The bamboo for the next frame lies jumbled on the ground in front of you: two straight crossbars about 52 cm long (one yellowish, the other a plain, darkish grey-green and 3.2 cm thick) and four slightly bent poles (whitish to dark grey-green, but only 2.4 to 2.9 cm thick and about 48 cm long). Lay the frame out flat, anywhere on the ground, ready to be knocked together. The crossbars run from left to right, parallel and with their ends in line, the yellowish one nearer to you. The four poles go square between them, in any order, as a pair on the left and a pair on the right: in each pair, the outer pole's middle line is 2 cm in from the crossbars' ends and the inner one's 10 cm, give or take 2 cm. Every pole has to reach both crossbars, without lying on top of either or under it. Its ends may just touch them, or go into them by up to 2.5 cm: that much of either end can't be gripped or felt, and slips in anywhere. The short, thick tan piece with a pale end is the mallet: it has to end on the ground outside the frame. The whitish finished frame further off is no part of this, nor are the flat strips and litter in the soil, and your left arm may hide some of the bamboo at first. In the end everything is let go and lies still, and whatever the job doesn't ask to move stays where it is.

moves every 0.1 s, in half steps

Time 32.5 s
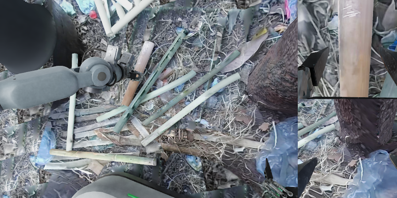C572 R545664228499561579600503499102e535569093 L422708305507597521594501465066e354576259

L501508497500502500460
L501504497499502498460
L501504497500500500460
L499502496500500500460
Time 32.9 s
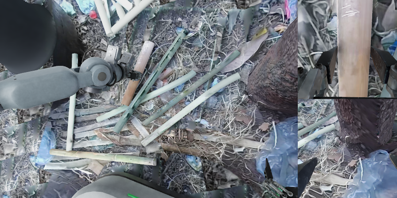C572 R545664228499561579600503499102e535569093 L423708306508597521593500464047e354576259

L499502496500500500460
L499502496
L499502496
L499502496e504494505
L499502496e504494505
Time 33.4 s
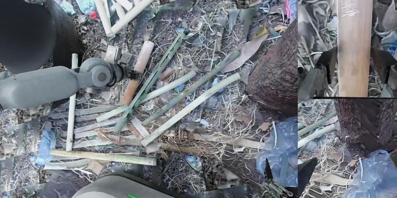C572 R545664228499561579600503499102e535569093 L423708306508597522593500464047e354575259

L499494496
L498486494
L499456496
L502426506
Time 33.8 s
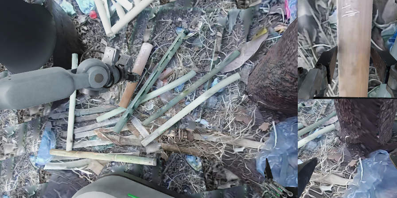C572 R545664228499561579600503499102e535569093 L421704303507598520593501464047e352573259

L521414501
L539416489501504497490
L569440461501512496490
L586458447504518494490
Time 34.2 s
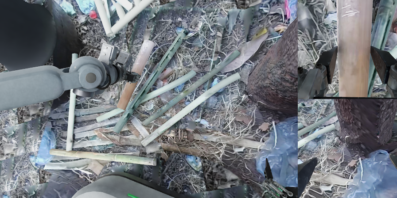C572 R545664228499561579600503499102e535569093 L426692300508598521593501462047e349568259

L605480423504522494490
L612490413503522497490
L615496408501522497490
L612494413503522497490
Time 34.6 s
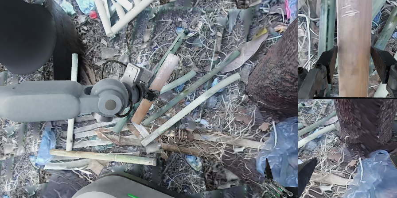C572 R545664228499561579600503499102e535569093 L447690283513597521586500449047e357573262

L609494414505522496490
L610494411503522495490e568550497
L610496411503522495490e573554491
L612496413503520497490
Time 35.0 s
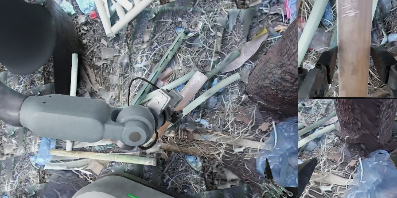C572 R545664228499561579600503499102e535569093 L468690265518596521577499436047e371583262

L606500419503520497490
L598506426503520497490
L567528449504514499490
L551546462502508499490
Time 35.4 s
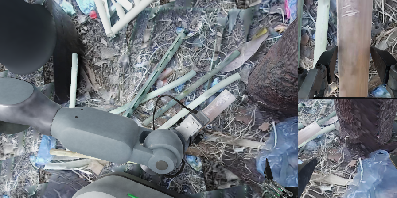C572 R545664228499561579600503499102e535569093 L487692250523595520568499426047e388590260

L521562487e526536470
L508566499e513534470
L500550506
L502530506
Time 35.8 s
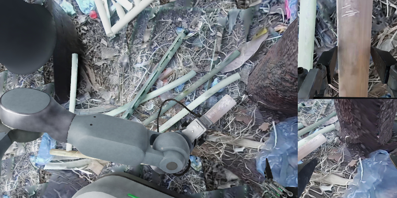C572 R545664228499561579600503499102e535569093 L489705247522596520567500426047e392596255

L506510506
L506502504
L508496504
L508494504
L508494504
L508494504
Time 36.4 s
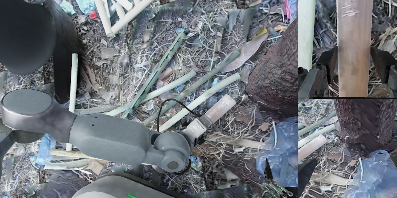C572 R545664228499561579600503499102e535569093 L489706247522596520567500426047e392597254

L508496504
L505496503
L503498501
hold
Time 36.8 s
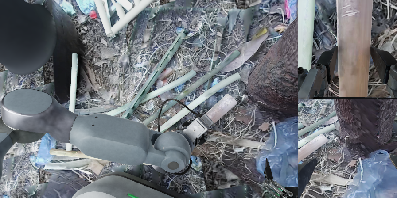C572 R545664228499561579600503499102e535569093 L490706248523595520567500426047e392597254

hold
L501508502
L501516502
L497526499
L496532495
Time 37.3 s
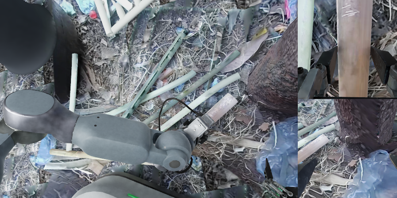C572 R545664228499561579600503499102e535569093 L490708249523595520567500426047e393597254

L496526495
L497518497e495514485
L497512497502500499526e491514486
L496510495499500498526
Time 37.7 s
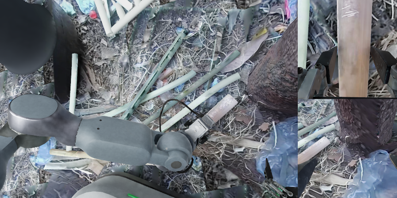C572 R545664228499561579600503499102e535569093 L491711248524595521567500426056e394599251

L492506496498500501523
L489506499499500503508
L491506499
L492506501
L494504500
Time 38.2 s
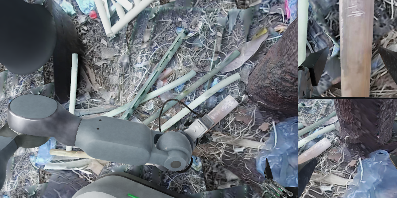C572 R545664228499561579600503499102e535569093 L491711248524595521567499426071e393599251

L494504500
L497502499
hold
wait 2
L499490498
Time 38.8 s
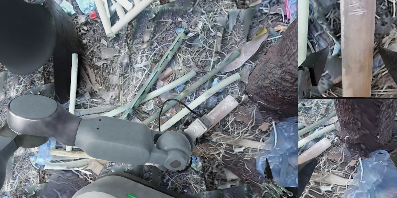C572 R545664228499561579600503499102e535569093 L490711248523595520567500426071e393599252

L499480498
L503454501
L505432503
L503418510
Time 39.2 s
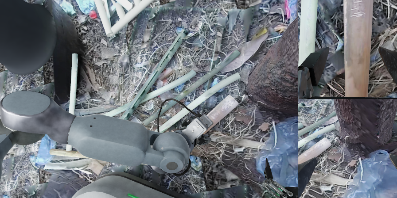C572 R545664228499561579600503499102e535569093 L489704248522595520567500426071e391597253

L496414514501502497500
L476436537501508497485
L462458552499512498485
L447486570500512500488
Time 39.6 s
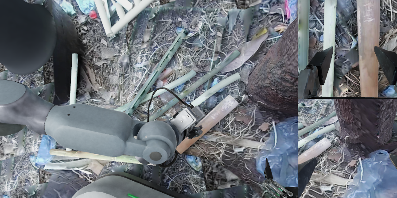C572 R545664228499561579600503499102e535569093 L483692255524595518563499422059e382589260

L447502568502512499500
L457508550503508501500
L471506535e492460526
L492500515e505470522
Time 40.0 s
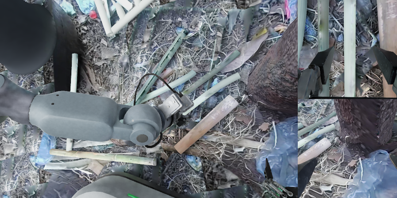C572 R545664228499561579600503499102e535569093 L475694264525595518559500419057e376583263

L496498512
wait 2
L504498499
L504498499
hold
L504514499499502498500
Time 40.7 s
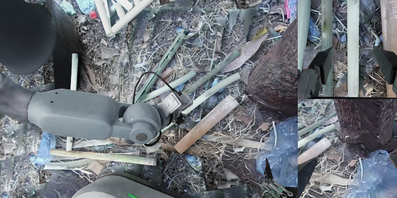C572 R545664228499561579600503499102e535569093 L475694265525595518558500419057e377582264

L504528499
L500562500499502503500
L500586500e542522493
L496584501e540522493
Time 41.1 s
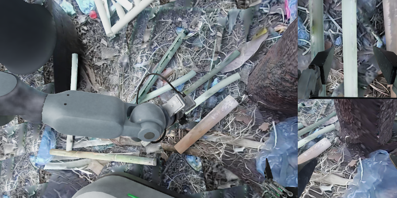C572 R545664228499561579600503499102e535569093 L477705264526595516557499418057e381585263

L491572505499500504500
L495548504
L497528503
L499512503500500500460
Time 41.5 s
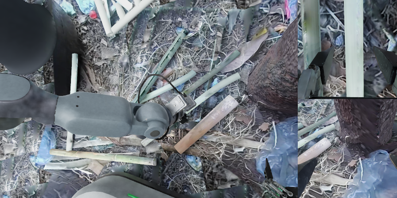C572 R545664228499561579600503499102e535569093 L476713265524596516557499418052e385587262

L499508498500500500460
L500504500500500500460
L498502501501500502471
L498502501501500502471
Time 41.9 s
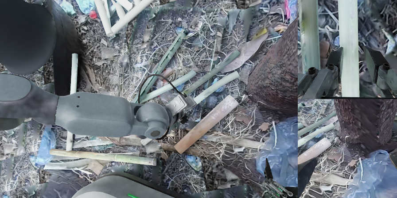C572 R545664228499561579600503499102e535569093 L476714264524596516557499418029e385587262

L498502501500500500471
hold
hold
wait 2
L494494502501498502490
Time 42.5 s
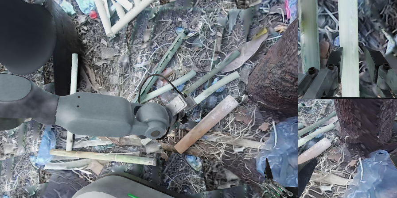C572 R545664228499561579600503499102e535569093 L476714264524596516557499418029e385587262

L492488501
L496458499
L503432501
L506412504501498497490
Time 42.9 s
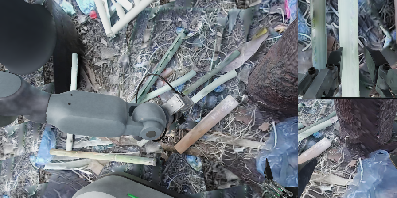C572 R545664228499561579600503499102e535569093 L474706264522596516559500419029e381584264

L501406502
L472420503501496497490
L447438507501492497490e440456511
L408466507502484499490e417460496
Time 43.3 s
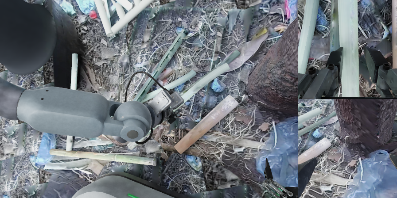C572 R545664228499561579600503499102e535569093 L468693265522596517562500421029e372577266

L387482508502482499490
L371494504500480500490
L370496502500480500490
L373496504499480498490
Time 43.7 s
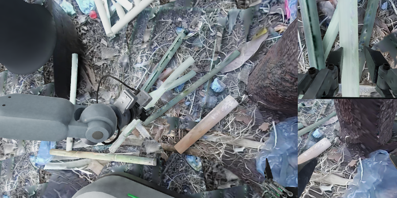C572 R545664228499561579600503499102e535569093 L443691268520596522572501431029e352570261

L371496504499480498490e395468437
L370498507500480500490e401468429
L372498506500478500490
L374496508500478500490
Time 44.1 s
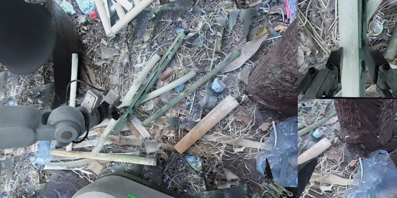C572 R545664228499561579600503499102e535569093 L413691270516596525583501444029e331561247

L372496508500478500490
L370498509502478499490
L366498510502480499490e444452432
L365498511500480500490e451454434
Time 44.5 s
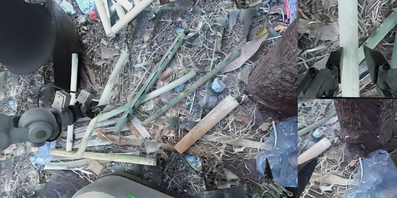C572 R545664228499561579600503499102e535569093 L387691272513595527590500457029e320551235

L364498515500478500490
L366498516503478501490
L364498515503478501490
L363500511501478502490
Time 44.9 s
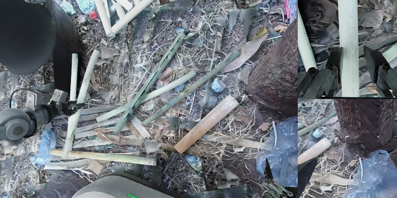C572 R545664228499561579600503499102e535569093 L361691274510595529596499471029e314542225

L359500513501476502490
L360498514501478502490
L358498515501478502490
L366504514503480501490
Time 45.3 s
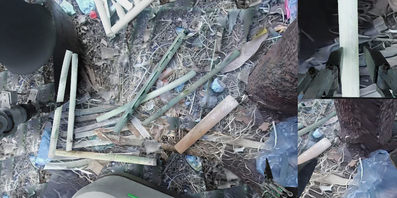C572 R545664228499561579600503499102e535569093 L335691277506595530599499486029e312537221

L373510512503482503490
L405532506501486504490
L432550505501490502490
L473564502
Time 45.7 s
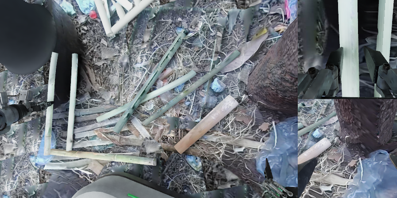C572 R545664228499561579600503499102e535569093 L319698278502595532600499495029e313541223

L482564502
L494548500e510544511
L494530500e504530501
L494512502
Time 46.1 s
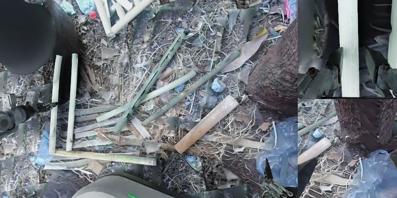C572 R545664228499561579600503499102e535569093 L317707278502595531600500495029e315549226

L501504502
L501498504
L501498504
L503500503
L501500504
L501500504
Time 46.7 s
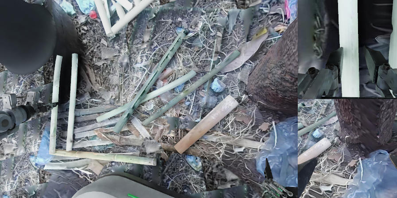C572 R545664228499561579600503499102e535569093 L317707278502595532600500495029e315549226

hold
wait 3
L503508503
L504516507
L505524509
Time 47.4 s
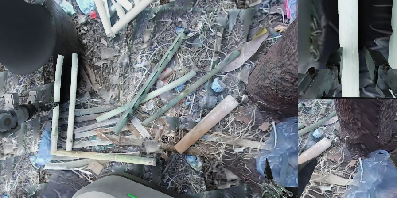C572 R545664228499561579600503499102e535569093 L318709279502595532600500495029e316551227

L501528508
L497524505
L496516501
L495508497501502502526
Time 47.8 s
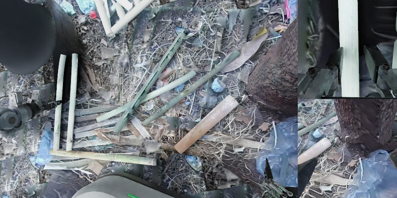C572 R545664228499561579600503499102e535569093 L318712281502595532600500495029e317555229

L500508494498502501526
L501508491498502501523
L497502497500500500508
L499502496
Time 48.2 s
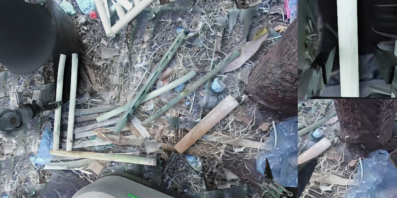C572 R545664228499561579600503499102e535569093 L318713280502595532600500494054e318555229

L499502496
L499502496
hold
hold
hold
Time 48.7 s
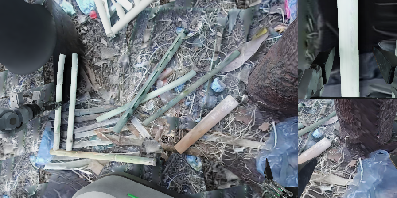C572 R545664228499561579600503499102e535569093 L318713280502595532600500494054e317555229

L500488500
L500478500
L499446503
L501424504
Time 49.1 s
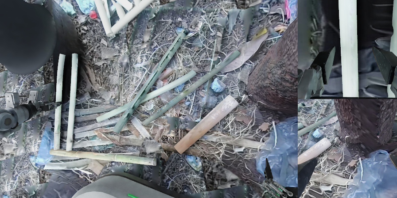C572 R545664228499561579600503499102e535569093 L317707279502595531600500494054e315549226

L511408509500502500500
L525406506
L559426514500506500507
L587448516498510501507
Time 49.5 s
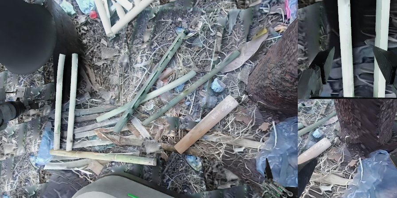C572 R545664228499561579600503499102e535569093 L323691280501595530600502491058e312538221

L626474520495516497506
L634486523494518500500
L647496524494518500500
L649496525494518500500
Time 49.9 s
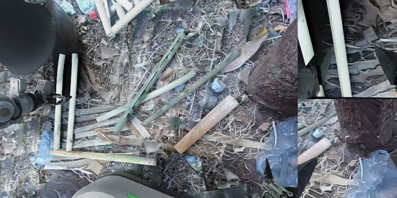C572 R545664228499561579600503499102e535569093 L348690283503597524598502480061e313542224

L644494522494518500500
L645494524494520500500
L642494523494520500500e531566538
L641494525494518502500e538572540
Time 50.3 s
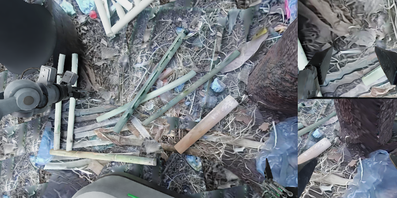C572 R545664228499561579600503499102e535569093 L376690287504598518594502466061e320554233

L638496522494516502500
L642498521494518500500
L635496527496518499500
L633496528494518502500
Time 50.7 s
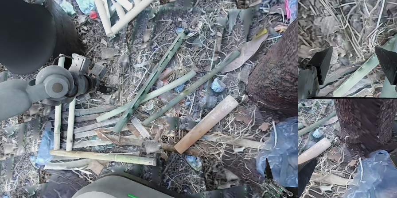C572 R545664228499561579600503499102e535569093 L401690289505599513590501456061e330566243

L633496526495518504500
L636494529494516502500e604514586
L618496525494514502500e603488590
L597496532499516504500
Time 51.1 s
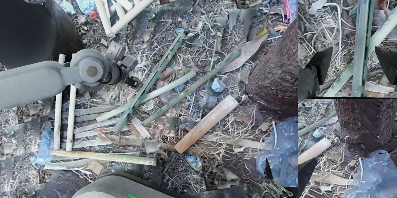C572 R545664228499561579600503499102e535569093 L431689293505600506583499445061e351570259

L562498524499510504500
L540498514499506503500e552478538
L512500511e526480521
L502498508
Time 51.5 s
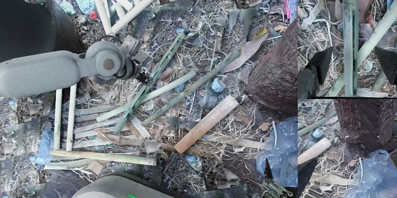C572 R545664228499561579600503499102e535569093 L438689295504600505581500441061e361568266

L497500503
L499498503
L499498504
L499498504
hold
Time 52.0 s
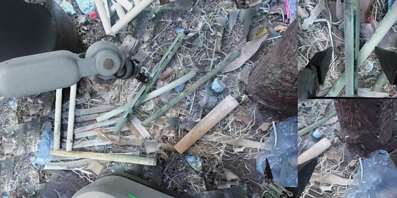C572 R545664228499561579600503499102e535569093 L438689295504600506581500441061e361568266

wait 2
L500514500
L498528501
L497558499
L497578499e542512512
